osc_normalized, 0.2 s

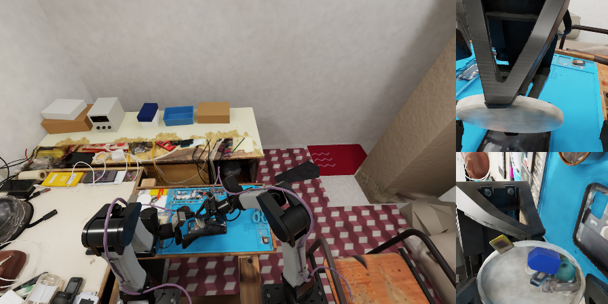R 263 72 98, -23 89 -40, 8 -40 -91, 67. L 241 92 93, 26 -95 -15, -96 -27 9, 89. Camera -123 -26 888, 69 -2 -72, -4 -100 -1

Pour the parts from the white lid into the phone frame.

[0.004, -0.001, -0.002, 0.003, -0.005, -0.009, -0.37, -0.003, 0.000, 0.000, -0.002, 0.007, -0.003, -0.99]
